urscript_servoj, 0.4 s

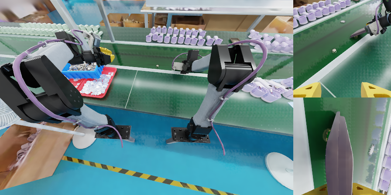R joints -2 115 64 12 2 -89, 520 -258 73, 78 -7 -62, 62 -5 79, 12. L joints 26 87 73 -44 73 58, 361 229 288, 56 -79 -25, -82 -57 -2, 33. Camera -77 4 573, 50 5 -86, 4 -100 -3
servoj([-0.0390, 2.0013, 1.1242, 0.2088, 0.0327, -1.5476]) # right
rq_move(221) # right
servoj([0.4530, 1.5177, 1.2741, -0.7688, 1.2731, 1.0117]) # left
rq_move(164) # left

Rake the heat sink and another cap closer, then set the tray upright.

servoj([-0.0842, 2.0588, 1.4017, 0.0758, 0.0139, -1.5572]) # right
rq_move(255) # right
rq_move(163) # left
